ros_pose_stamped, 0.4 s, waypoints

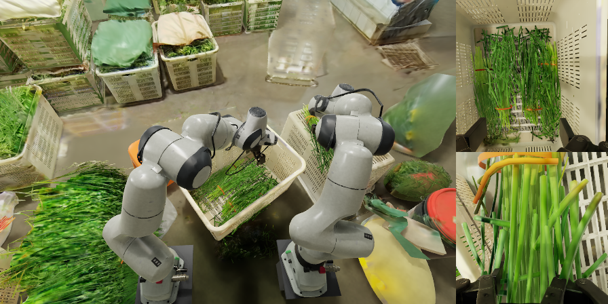R 631 -539 70, 1 1 -100, 13 -99 -1, 54. L 468 -135 102, -1 -5 -100, -85 -52 3, 87. Camera -186 37 1144, 56 -3 -83, -6 -100 0
right_pose: {position: {x: 0.6305, y: -0.5393, z: 0.0702}, orientation: {x: -0.998, y: -0.063, z: -0.006, w: 0.006}}
right_gripper: {position: 0.0542}
left_pose: {position: {x: 0.4680, y: -0.1346, z: 0.1021}, orientation: {x: 0.872, y: -0.488, z: 0.008, w: 0.024}}
left_gripper: {position: 0.0874}

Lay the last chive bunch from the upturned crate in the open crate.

right_pose: {position: {x: 0.6152, y: -0.5205, z: 0.0979}, orientation: {x: -0.999, y: -0.037, z: 0.001, w: -0.001}}
right_gripper: {position: 0.0134}
left_pose: {position: {x: 0.4663, y: -0.1230, z: 0.1099}, orientation: {x: 0.877, y: -0.480, z: 0.007, w: 0.004}}
left_gripper: {position: 0.0878}
